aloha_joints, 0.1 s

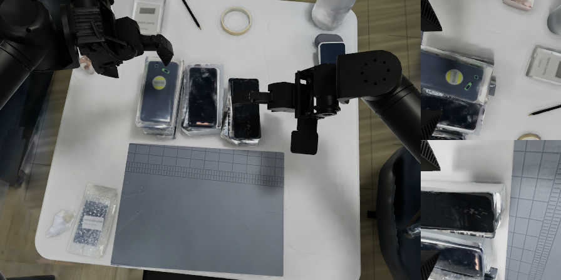R joints -74 -29 80 -63 45 -53 36, 537 -11 70, 18 47 -86, -15 88 45, 108. L joints 81 131 82 -72 171 48 69, 557 246 180, 11 -12 -99, 28 -95 15, 108. Camera 197 59 914, 27 3 -96, 9 -100 0
[1.418, 2.283, 1.430, -1.253, 2.981, 0.839, 1.211, 1.00, -1.292, -0.499, 1.400, -1.093, 0.781, -0.929, 0.633, 1.00]

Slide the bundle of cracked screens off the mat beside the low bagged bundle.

[1.418, 2.283, 1.430, -1.253, 2.981, 0.839, 1.211, 1.00, -1.375, -0.477, 1.412, -1.027, 0.694, -1.026, 0.742, 1.00]
